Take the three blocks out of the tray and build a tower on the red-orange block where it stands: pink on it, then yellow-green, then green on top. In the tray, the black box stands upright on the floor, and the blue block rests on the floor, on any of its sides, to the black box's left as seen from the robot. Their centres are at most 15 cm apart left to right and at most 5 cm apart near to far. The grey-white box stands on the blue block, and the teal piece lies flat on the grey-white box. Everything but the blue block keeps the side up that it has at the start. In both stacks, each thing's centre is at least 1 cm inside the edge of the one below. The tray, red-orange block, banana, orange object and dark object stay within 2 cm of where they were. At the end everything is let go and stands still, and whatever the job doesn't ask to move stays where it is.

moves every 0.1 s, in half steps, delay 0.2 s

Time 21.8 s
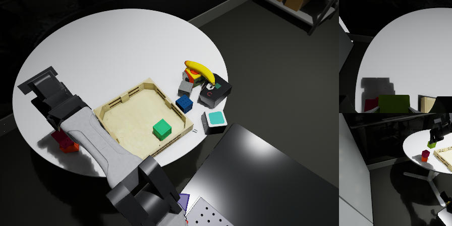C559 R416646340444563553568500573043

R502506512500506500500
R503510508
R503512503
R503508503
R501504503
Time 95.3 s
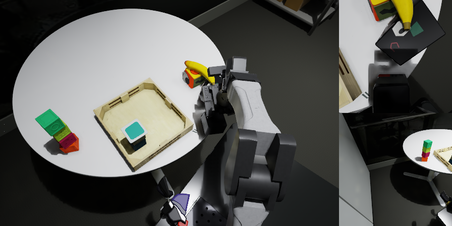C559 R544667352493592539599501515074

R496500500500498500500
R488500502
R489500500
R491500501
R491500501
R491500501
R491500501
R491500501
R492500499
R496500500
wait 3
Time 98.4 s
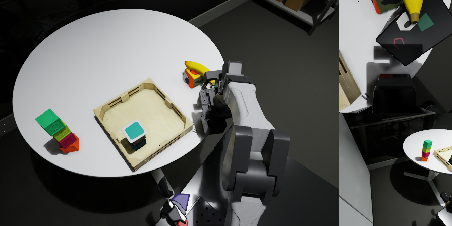C559 R543673351492593535599502516072

R502440501512500498460
R502394501521500496460
R501348503533500494490
R502306505542498494490
R502286510547498492490
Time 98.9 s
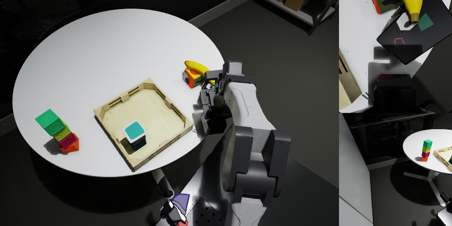C559 R543670351492593536599502516069

R482298506543492492490
R462320501538486492490
R418370500525474493490
R377410493511464494490
R353440492504458495490
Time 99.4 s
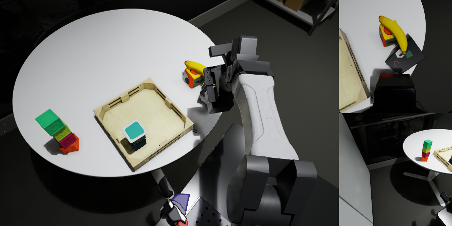C559 R540640354494581558598494519069

R346458489500456494490
R356478491498458495490
R363498494494460493490
R389550494482468492490
R411592490472472490490
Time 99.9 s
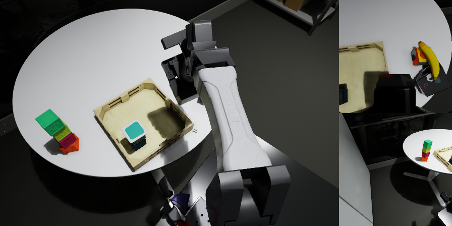C559 R510630356479578560588489545069

R452626484463482489490
R482638481460488487490
R498622480465494490490
R499596487473494493490
R499562491483496495490
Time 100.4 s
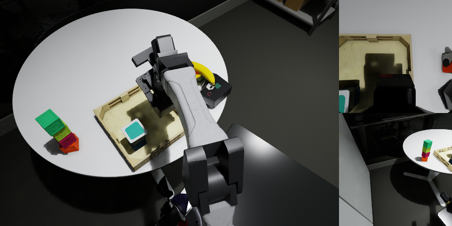C559 R495651356476588541580494560069

R498542495488496497490
R498518495494498500490
hold
R496492498
R496492498
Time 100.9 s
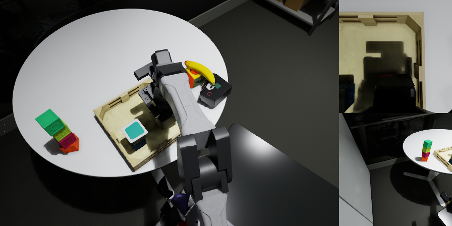C559 R495665355479593531579498561069

R496492498
R497494497
R498496495
R500500494
R500502494
R500504496
